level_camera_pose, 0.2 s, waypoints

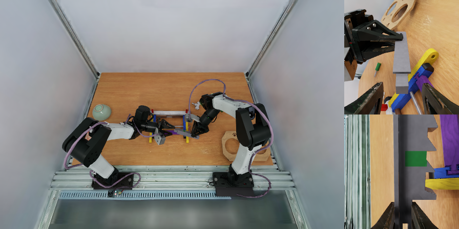R 115 773 329, -53 73 -43, 5 53 84, 15. L -3 749 341, 94 34 -2, -30 82 -49, 42. Camera 858, 0 86 51, 100 0 0
R529693332447573457505553584015 L499687335594534498470582451042

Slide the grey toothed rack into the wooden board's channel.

R529693332447573457505553585000 L501688337594535502471582451042
